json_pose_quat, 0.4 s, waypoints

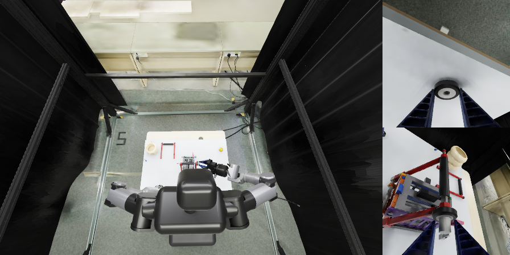R 292 -81 179, 31 86 -40, 79 0 61, 27. L 120 288 14, 22 13 -97, -50 87 0, 36. Camera 40 -1 1440, 42 -1 -91, -2 -100 1
{"right": {"position": [0.292, -0.081, 0.179], "rotation": [0.133, -0.466, -0.696, -0.530], "gripper": 0.027}, "left": {"position": [0.120, 0.288, 0.014], "rotation": [0.125, -0.256, 0.958, 0.035], "gripper": 0.036}}

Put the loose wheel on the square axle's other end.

{"right": {"position": [0.289, -0.091, 0.183], "rotation": [0.133, -0.465, -0.696, -0.531]}, "left": {"position": [0.120, 0.288, 0.026], "rotation": [0.126, -0.256, 0.958, 0.036], "gripper": 0.000}}
